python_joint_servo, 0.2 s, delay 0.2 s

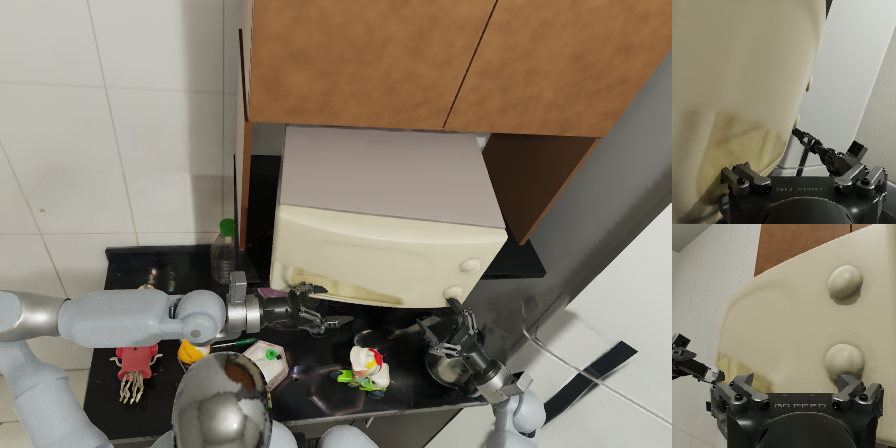R joints 30 -47 -59 110 104 7 -69, 257 -442 565, 71 61 35, 62 -78 9, 94. L joints 142 56 -127 -124 -128 4 -10, 271 -252 573, 6 -100 0, -95 -6 31, 95. Camera -241 2 1425, 63 -23 -74, -15 -97 17
right.servo_j([0.516, -0.822, -1.035, 1.920, 1.808, 0.120, -1.199])
right.gripper.move(0.094)
left.servo_j([2.478, 0.979, -2.220, -2.171, -2.239, 0.065, -0.168])
left.gripper.move(0.095)

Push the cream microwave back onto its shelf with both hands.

right.servo_j([0.513, -0.788, -1.025, 1.898, 1.809, 0.117, -1.183])
left.servo_j([2.483, 0.969, -2.215, -2.145, -2.224, 0.059, -0.163])
